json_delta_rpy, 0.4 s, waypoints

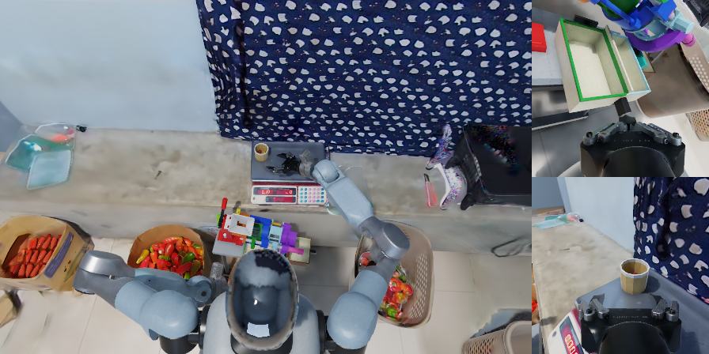R 719 -7 151, 48 71 -51, 82 -57 -1, 79. L 244 41 -57, 30 -68 -67, -42 -72 55, 0. Camera -88 -12 1334, 52 2 -85, 4 -100 0

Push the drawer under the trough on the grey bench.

{"right": {"position": {"x": 0.0, "y": -0.2, "z": 0.0}, "grip": 0.77}, "left": {"position": {"x": 15.3, "y": -0.9, "z": 0.8}, "rotation": {"roll": -0.1, "pitch": -0.3, "yaw": 0.3}}}
